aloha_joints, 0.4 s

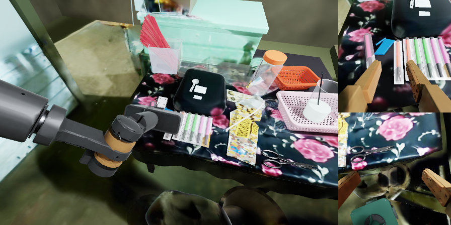R joints 98 89 66 144 147 28 -142, 448 -477 161, 48 -10 -87, -35 -93 -8, 72. L joints -67 98 39 -100 -55 50 -115, 683 10 127, 68 -19 -71, -27 -96 0, 27. Base. Head 0 52. Camera 341 -4 545, 64 0 -77, 0 -100 0
[-1.165, 1.712, 0.689, -1.746, -0.967, 0.871, -2.005, 0.38, 1.704, 1.557, 1.153, 2.514, 2.564, 0.492, -2.485, 1.00, 0.000, 0.000, 0.000, 0.000, 0.901]

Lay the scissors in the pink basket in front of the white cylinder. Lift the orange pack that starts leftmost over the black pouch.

[-1.128, 1.725, 0.708, -1.725, -0.927, 0.871, -2.033, 0.37, 1.672, 1.608, 1.207, 2.479, 2.644, 0.445, -2.389, 0.98, 0.000, 0.000, 0.001, 0.000, 0.899]
